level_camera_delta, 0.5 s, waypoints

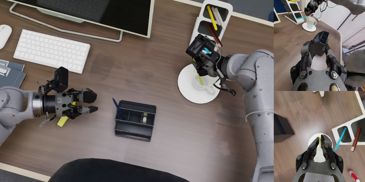R 200 889 356, -53 75 40, 60 0 80, 6. L -133 831 197, 98 19 9, 15 -36 -92, 32. Camera 1034, 0 96 27, 100 0 0

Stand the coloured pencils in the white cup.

R502501501500500500526 L504500500500500500499
